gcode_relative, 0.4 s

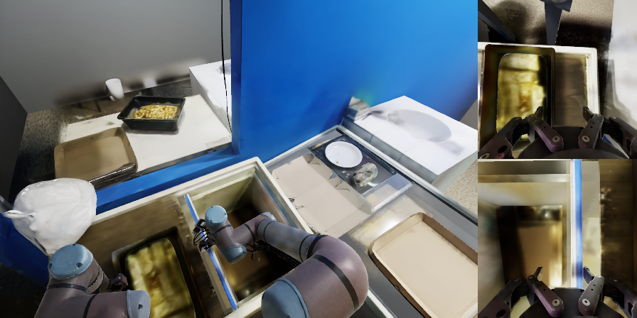R 613 28 258, 15 4 -99, -24 97 0, 88. L 437 408 440, 8 15 -99, -25 96 12, 87. Camera 105 52 1262, 71 -18 -68, -25 -97 0

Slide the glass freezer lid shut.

T1 G91 G1 X-10.4 Y10.4 Z14.8 A3.6 B0.8 C0.7 S47.6
T2 G91 G1 X0.0 Y0.0 Z0.0 A0.0 B0.0 C0.0 S87.6
